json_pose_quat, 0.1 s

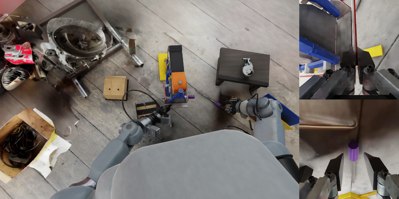R 265 -430 36, 35 32 -88, -68 73 0, 31. L 307 -128 124, 40 -75 -53, -71 12 -69, 4. Camera 102 32 1203, 24 -5 -97, -22 -98 0
{"right": {"position": [0.265, -0.430, 0.036], "rotation": [0.226, -0.354, 0.904, 0.088], "gripper": 0.031}, "left": {"position": [0.307, -0.128, 0.124], "rotation": [0.028, 0.458, -0.747, 0.481], "gripper": 0.004}}

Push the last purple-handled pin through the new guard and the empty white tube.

{"right": {"position": [0.271, -0.427, 0.029], "rotation": [0.230, -0.347, 0.905, 0.089]}, "left": {"gripper": 0.000}}
